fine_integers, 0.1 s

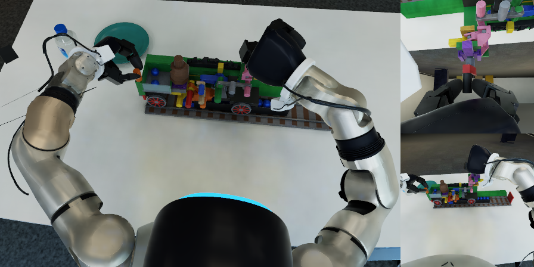R 407 -70 275, 87 -8 -49, 10 99 1, 14, tips -14 69 130, -14 92 128, -51 38 63. L 402 217 154, 2 -71 -71, 100 1 2, 16, tips 3 68 125, 4 90 130, 43 37 57. Camera -4 10 699, 44 6 -90, 14 -99 0
40742,-7010,27504,1108,20837,-517,1431,-1431,6939,13034,-1416,9161,12814,-5071,3829,6289,40225,21749,15385,17516,17570,-7038,1553,299,6769,12486,394,9019,13018,4273,3703,5729

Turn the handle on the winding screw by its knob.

40741,-6764,27389,1094,20912,-498,0,-1432,6934,13035,-1422,9180,12820,-5071,3829,6286,40247,22348,15385,17362,17739,-6873,0,295,6807,12472,404,9056,13034,4273,3704,5721
